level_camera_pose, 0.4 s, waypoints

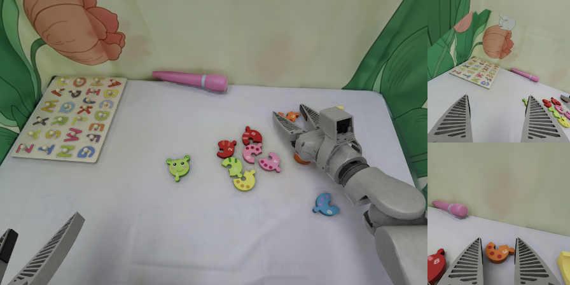R 186 536 420, -26 38 89, 96 -1 29, 69. L -279 406 96, 1 39 92, 95 -29 11, 119. Camera 562, -2 85 53, 100 3 0
R547634355474538589596499529069 L430602274501539592595471511119

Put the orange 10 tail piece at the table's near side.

R549626340484545588598500518055
